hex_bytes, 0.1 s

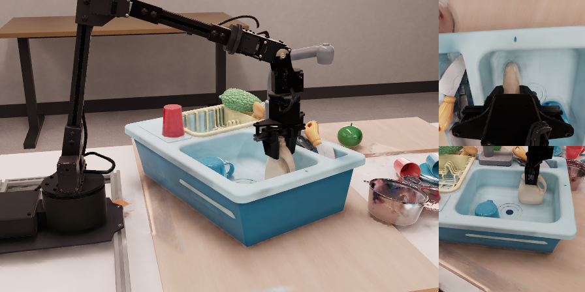R 100 315 828, 3 100 0, -85 3 -53, 21. Camera 449, 0 35 94, 100 0 0

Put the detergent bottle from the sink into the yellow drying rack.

8097ED7E0820810801FFF
